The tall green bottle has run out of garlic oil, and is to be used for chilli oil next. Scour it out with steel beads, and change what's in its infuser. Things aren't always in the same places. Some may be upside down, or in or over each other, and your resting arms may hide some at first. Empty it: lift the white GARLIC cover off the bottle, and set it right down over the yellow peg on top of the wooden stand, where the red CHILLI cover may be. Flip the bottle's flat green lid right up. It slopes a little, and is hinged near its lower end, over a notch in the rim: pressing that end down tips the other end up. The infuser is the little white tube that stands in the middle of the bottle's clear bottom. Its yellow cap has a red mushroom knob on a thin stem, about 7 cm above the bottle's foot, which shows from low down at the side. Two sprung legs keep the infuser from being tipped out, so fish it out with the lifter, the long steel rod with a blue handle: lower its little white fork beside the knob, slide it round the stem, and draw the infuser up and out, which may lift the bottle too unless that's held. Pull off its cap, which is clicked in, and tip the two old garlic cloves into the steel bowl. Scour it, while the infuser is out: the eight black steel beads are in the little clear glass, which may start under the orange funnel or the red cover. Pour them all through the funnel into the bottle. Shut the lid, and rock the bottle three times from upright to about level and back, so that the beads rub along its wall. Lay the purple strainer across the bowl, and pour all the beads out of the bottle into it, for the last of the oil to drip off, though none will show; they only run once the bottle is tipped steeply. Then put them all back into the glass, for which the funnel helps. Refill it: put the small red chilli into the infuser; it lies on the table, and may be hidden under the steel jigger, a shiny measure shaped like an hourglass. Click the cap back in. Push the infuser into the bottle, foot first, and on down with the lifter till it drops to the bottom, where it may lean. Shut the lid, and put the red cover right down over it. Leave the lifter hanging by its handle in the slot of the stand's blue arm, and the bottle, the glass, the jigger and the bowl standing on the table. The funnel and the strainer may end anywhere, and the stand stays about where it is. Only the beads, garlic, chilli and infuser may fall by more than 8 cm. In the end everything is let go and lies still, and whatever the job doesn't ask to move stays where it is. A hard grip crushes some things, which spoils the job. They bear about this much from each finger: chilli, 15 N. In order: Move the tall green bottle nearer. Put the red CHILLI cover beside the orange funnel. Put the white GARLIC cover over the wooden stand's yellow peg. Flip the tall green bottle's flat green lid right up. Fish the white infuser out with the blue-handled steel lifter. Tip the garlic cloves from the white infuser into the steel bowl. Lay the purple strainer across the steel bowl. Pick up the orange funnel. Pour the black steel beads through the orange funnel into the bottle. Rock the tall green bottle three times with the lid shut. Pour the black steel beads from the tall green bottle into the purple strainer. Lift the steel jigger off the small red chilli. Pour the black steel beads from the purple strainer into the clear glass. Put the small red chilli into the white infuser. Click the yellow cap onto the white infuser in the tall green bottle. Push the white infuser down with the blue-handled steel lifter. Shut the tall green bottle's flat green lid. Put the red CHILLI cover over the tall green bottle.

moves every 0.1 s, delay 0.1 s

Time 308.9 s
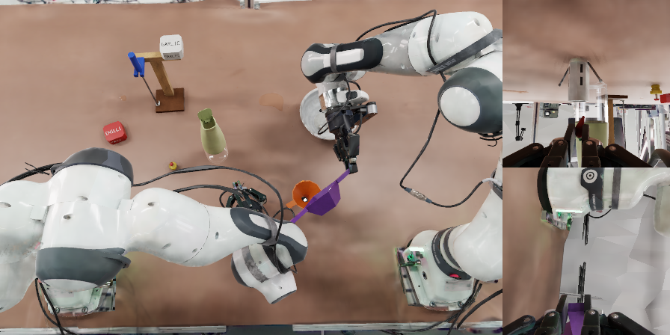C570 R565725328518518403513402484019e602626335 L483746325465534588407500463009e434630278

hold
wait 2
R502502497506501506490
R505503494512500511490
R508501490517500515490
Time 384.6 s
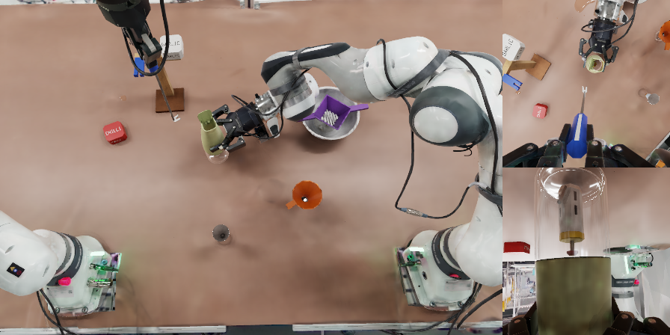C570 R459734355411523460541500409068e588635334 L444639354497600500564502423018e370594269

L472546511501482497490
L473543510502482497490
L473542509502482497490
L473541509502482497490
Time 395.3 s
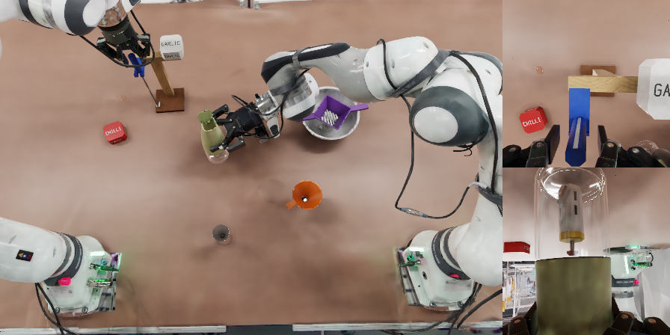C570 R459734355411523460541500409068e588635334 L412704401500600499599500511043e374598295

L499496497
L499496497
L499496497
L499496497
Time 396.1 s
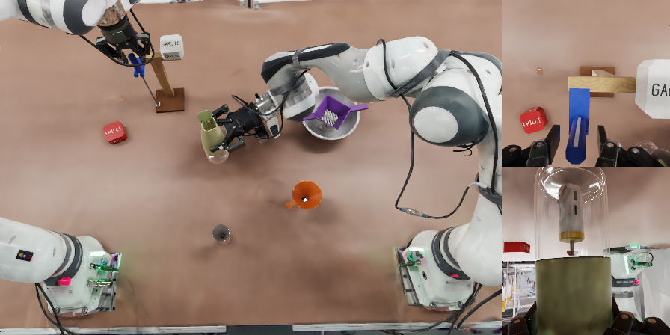C570 R459734355411523460541500409068e588635334 L412703401500600500599500511042e373598293

L503435494500503500500
L509427494500506500500
L521451487500514500508
L531478480500520500508
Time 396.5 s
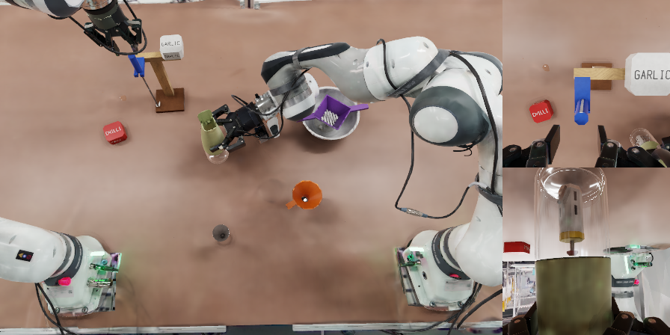C570 R459734355411523460541500409068e588635334 L413683398500600500600500506042e372596288

L529499483499517500508
L531512480498519501506
L531516477499521501505
L525513482499517501505
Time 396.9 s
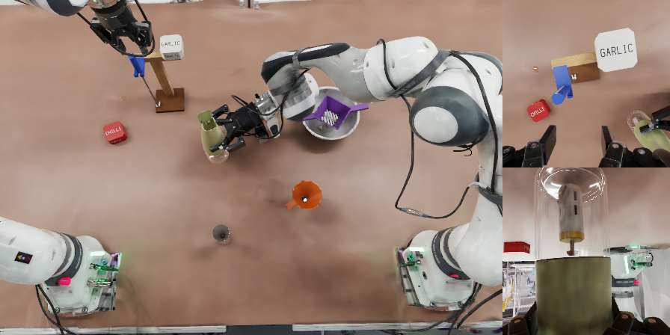C570 R459734355411523460541500409068e588635334 L422683391500600499599500486055e373596284

L528512480500518500506
L530511479501521500506
L525509483501517499506
L528509480502519499507
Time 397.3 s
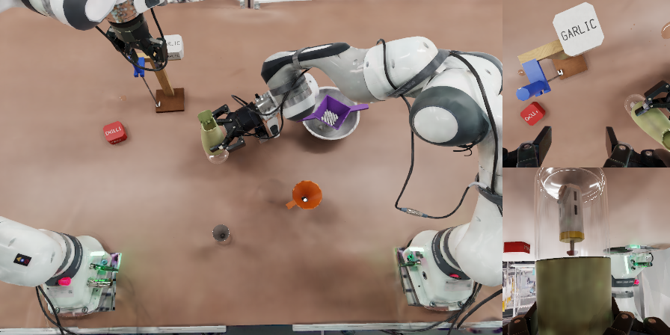C570 R459734355411523460541500409068e588635334 L430687385499600498595500467061e374596283

L531510478502521499506
L526508482502517499505
L529509480501519499505
L531510478501521499500
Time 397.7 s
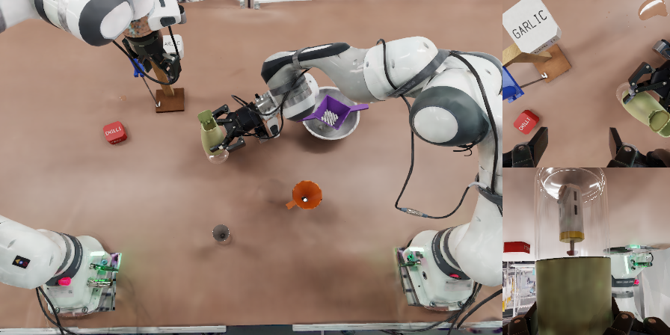C570 R459734355411523460541500409068e588635334 L438689378500600498587500451067e375595282

L525509483501517499505
L529510480502518500500
L531511478502521499500
L526509483501518499500
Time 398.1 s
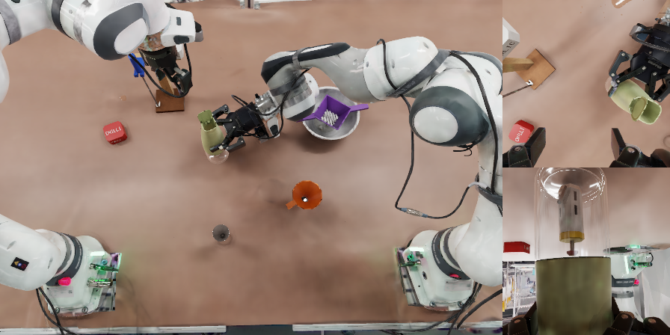C570 R459734355411523460541500409068e588635334 L446691372500600499576499435071e376595281

L529510481501519499500
L532511479501521499500
L528509484501517499500
L531512481501518499500
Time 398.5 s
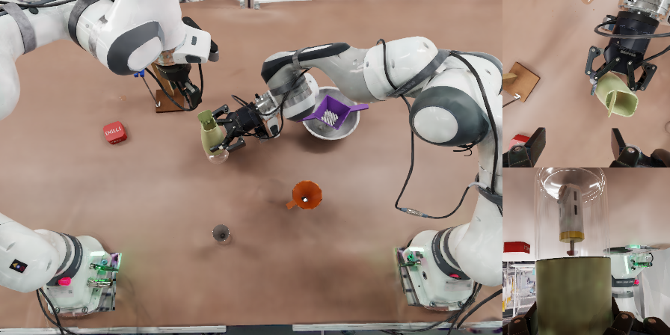C570 R459734355411523460541500409068e588635334 L454694365499600499561500421071e377595280

L531514483501519499500
L529514485501518499500
L523520491500513500500
L517524497500508500500
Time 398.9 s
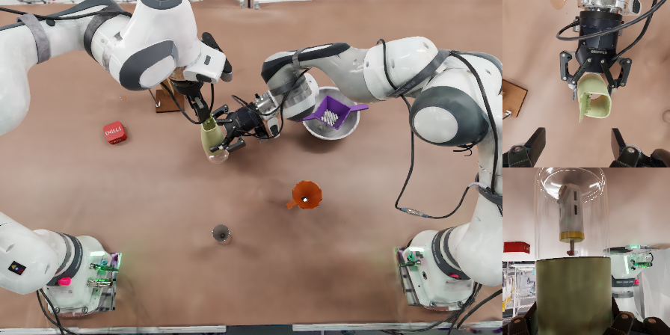C570 R459734355411523460541500409068e588635334 L460696358500600500547500412071e378596280

L513526503500505500500
L510525505500503500500
L509521505
L509517505
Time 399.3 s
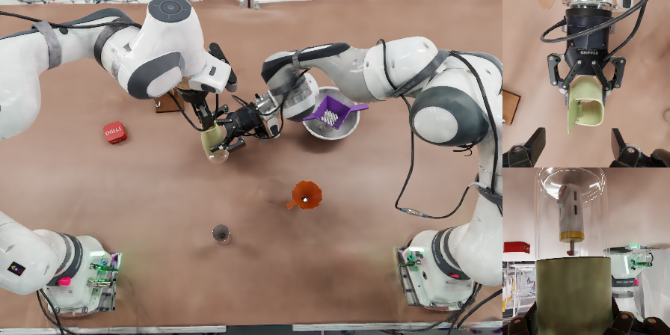C570 R459734355411523460541500409068e588635334 L461702357500600498545499411071e379596281

L509515505
L509514504502503500500
L509515504502503500500
L509515504501503500500
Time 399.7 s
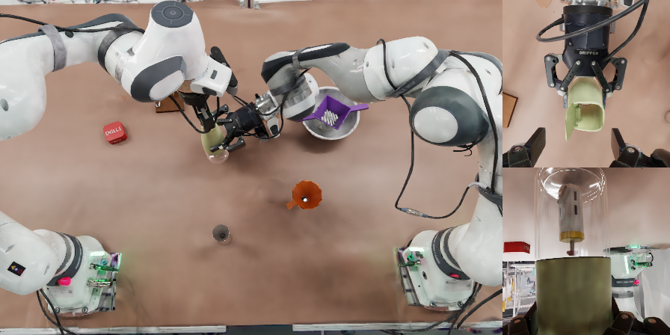C570 R459734355411523460541500409068e588635334 L462704357500600499545499411071e379596282

L508512505501503500500
L508510506
L508507506
L508506506
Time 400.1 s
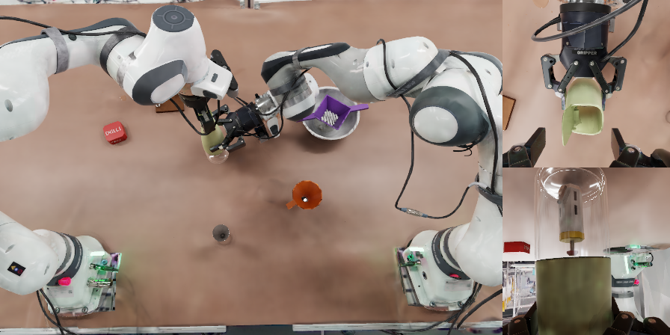C570 R459734355411523460541500409068e588635334 L462706357500600498544498410071e380596283

L508506506
L508506505
L507506505
L505504504
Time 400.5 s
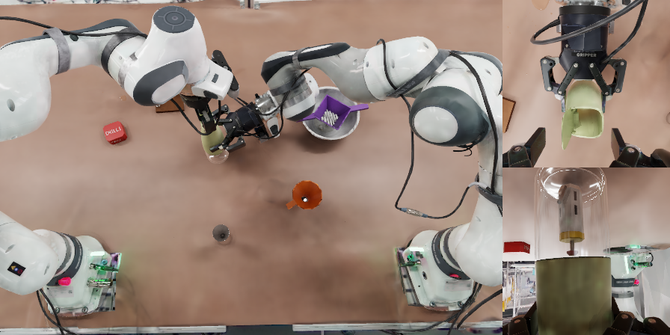C570 R459734355411523460541500409068e588635334 L463707357501600499543498410071e380596283

L504501504
L503499504
L502497503
L501497502
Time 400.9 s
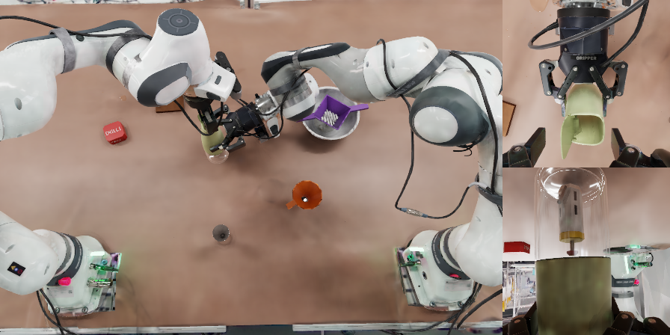C570 R459734355411523460541500409068e588635334 L464708358501600499542499409071e381597285

hold
L498499499
L498500498
L498500498
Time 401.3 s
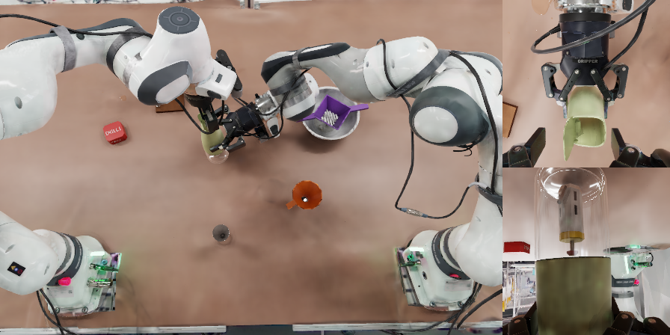C570 R459734355411523460541500409068e588635334 L465707359501600500542499409071e381597285

L498500498
L498500498
L498500499
hold
hold
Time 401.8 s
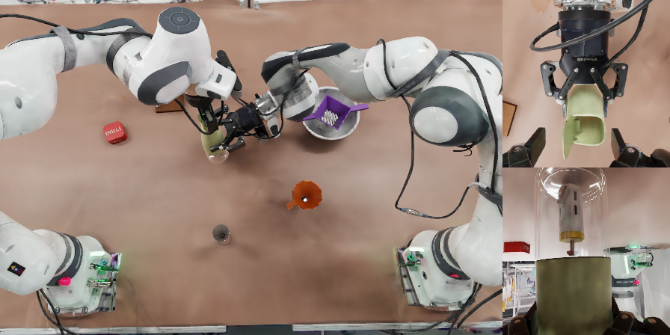C570 R459734355411523460541500409068e588635334 L464707358500600499542499409071e381597285

hold
L503499493
L506499486500499500500
L509499480
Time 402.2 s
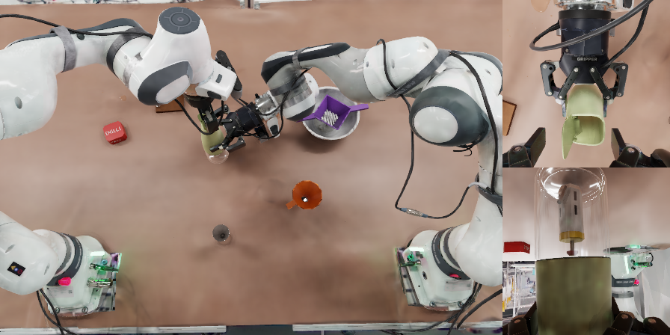C570 R459734355411523460541500409068e588635334 L465707358500600499543499410071e381597285

L510499476
L509499476
L506499477
L502500481
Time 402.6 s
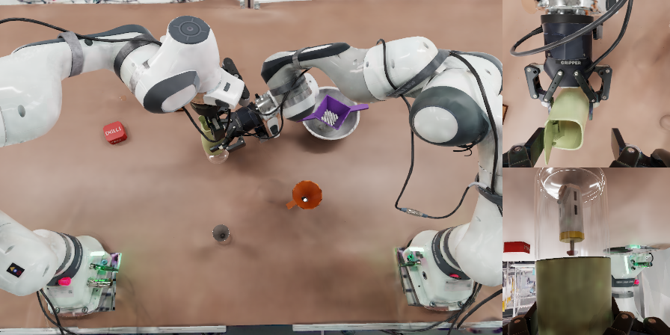C570 R459734355411523460541500409068e588635334 L469707352500600499543499410072e382597284

L499502484
L497504487
L497506488
L497507489
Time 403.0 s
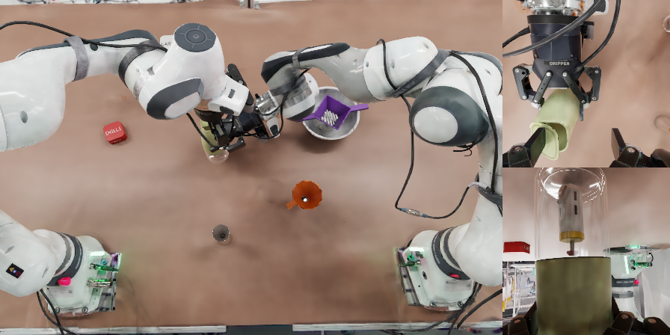C570 R459734355411523460541500409068e588635334 L470708349499600498543499410072e382597283

L498509491
L499509492
L499507494
L499505496
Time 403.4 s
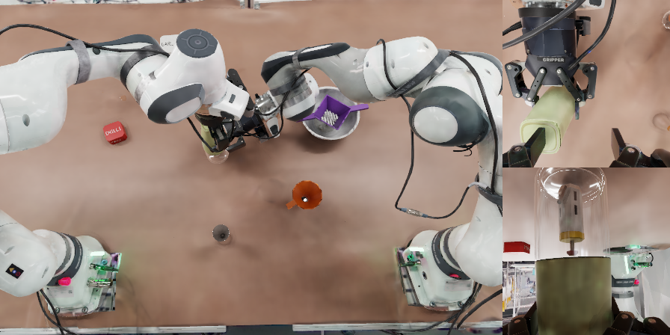C570 R459734355411523460541500409068e588635334 L470710347498600498543499410072e382597283

L499504497
L499504497
L499504497
L499504496
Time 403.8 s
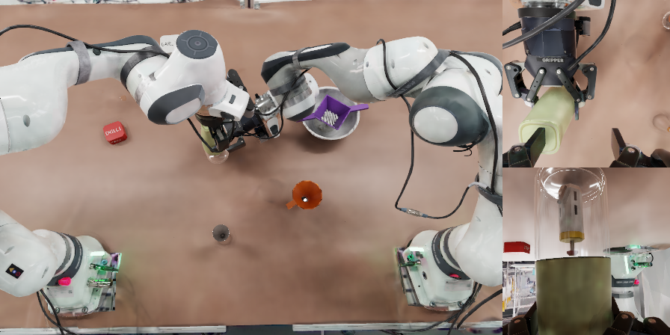C570 R459734355411523460541500409068e588635334 L470710347499600499543499410072e382597283

L498504496
L498504496
L498504496
L498503496
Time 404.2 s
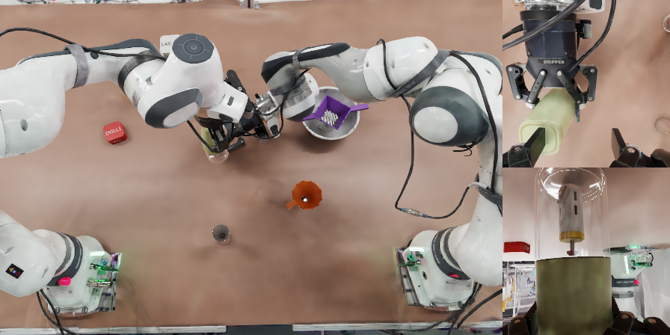C570 R459734355411523460541500409068e588635334 L470710347501600501543500410072e382596282

L498503496
L498503496
L498503496
L498479496
L498455496
L491435499499493501500
L487417504500488500500
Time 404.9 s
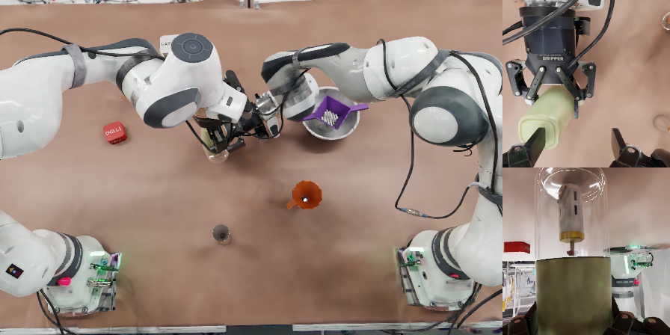C570 R459734355411523460541500409068e588635334 L469706346499600500544500410072e380596279

L489431506500489499500
L480440511500485499500
L472450514499480499500
L465457517498477499506
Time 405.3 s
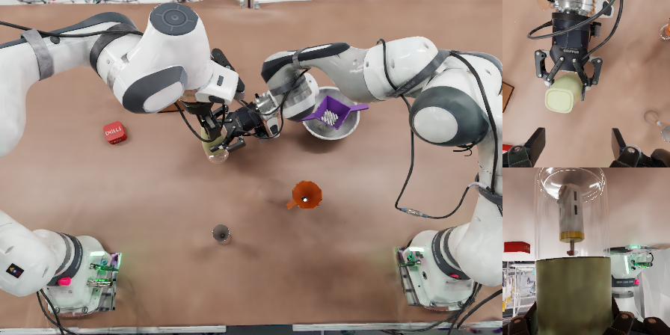C570 R459734355411523460541500409068e588635334 L464689347499600502557502418072e375595272

L461460518498477499506
L465464516498480499506
L463469514498481499500
L461474513499481499500
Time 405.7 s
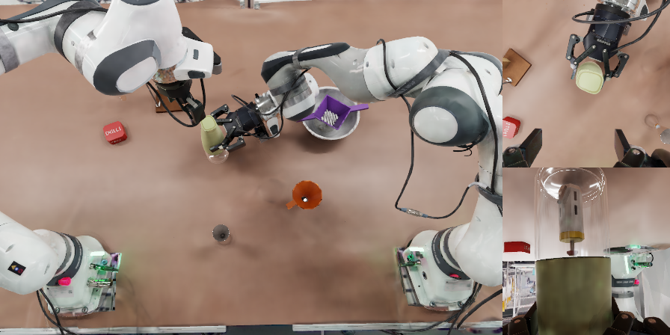C570 R459734355411523460541500409068e588635334 L452682352499600501573501432078e371595267

L459478513499482499500
L455483513499482498500
L453487512499482498500
L452489512499481498500
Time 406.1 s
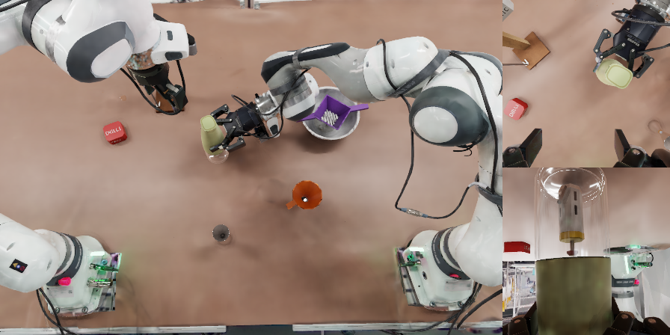C570 R459734355411523460541500409068e588635334 L440680357499600500584501446078e368595263

L465489507499486499500
L466492507499487499506
L465495508500486499506
L460499511500484499506
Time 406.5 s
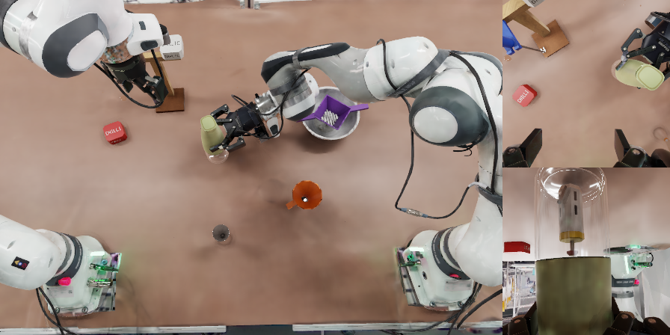C570 R459734355411523460541500409068e588635334 L429681359499600500591501460083e366595260

L466497511500487498500
L465500513501487498500
L465504514502486498500
L462508515502485499500
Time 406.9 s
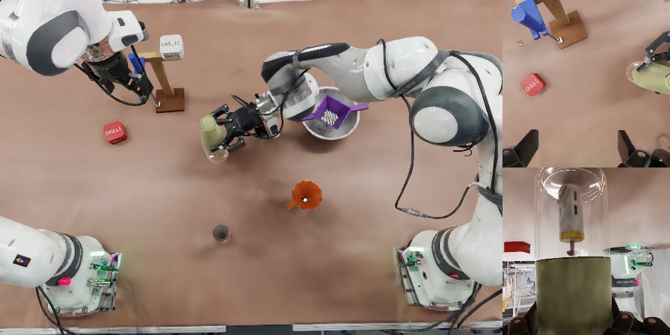C570 R459734355411523460541500409068e588635334 L418684362499600498596500473084e365595259

L468505513502488499500
L468508513502488499500
L468510514502488500500
L465515516503486500500
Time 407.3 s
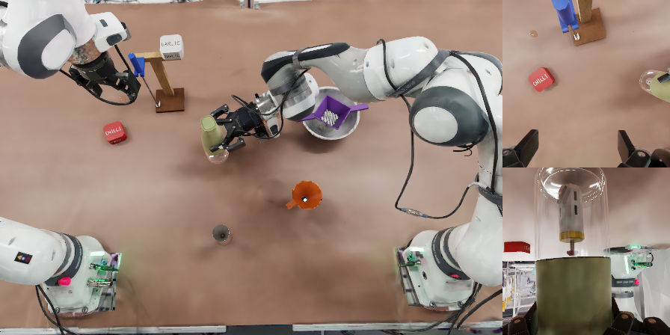C570 R459734355411523460541500409068e588635334 L409691364500600497599500486084e365595258

L470510514503489500500
L470514514502489501500
L470517515502489501500
L468522517502488501500
